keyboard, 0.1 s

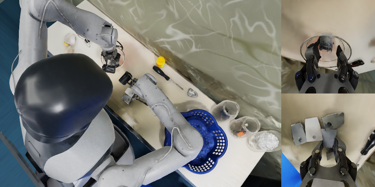R -2 1112 348, -9 97 21, 65 -10 75, 34. L -166 1094 522, -1 100 -7, -99 0 14, 52. Camera 1137, 0 96 28, 100 0 0

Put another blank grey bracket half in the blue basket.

R> d5 r16 s6 x34 L> d2 r18 s1 x12
